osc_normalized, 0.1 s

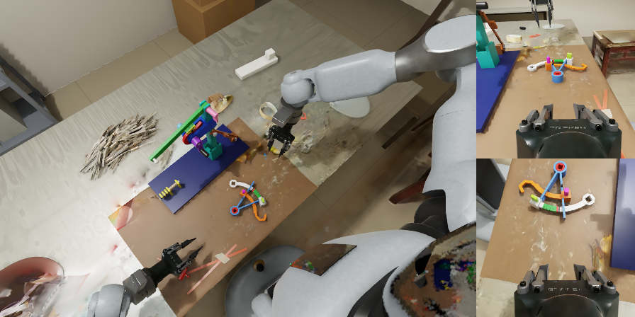R 423 -227 112, -11 23 -97, 95 32 -3, 42. L 305 187 67, 13 -88 -46, -99 -14 -1, 36. Camera 138 129 960, 36 -24 -90, -55 -83 0

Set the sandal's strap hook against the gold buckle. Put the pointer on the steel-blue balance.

[0.043, -0.066, 0.000, -0.012, 0.009, -0.066, 0.07, -0.031, 0.087, -0.021, -0.007, -0.001, 0.060, 0.21]
